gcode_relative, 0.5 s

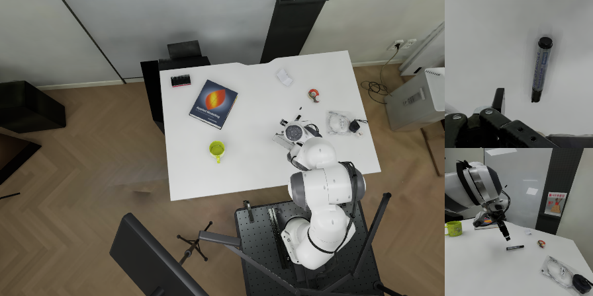R 543 -84 106, 30 -30 -91, 70 71 -1, 88. Camera 195 376 1469, 22 -4 -98, -17 -98 1

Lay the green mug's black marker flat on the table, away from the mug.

G91 G1 X0.4 Y-0.8 Z0.7
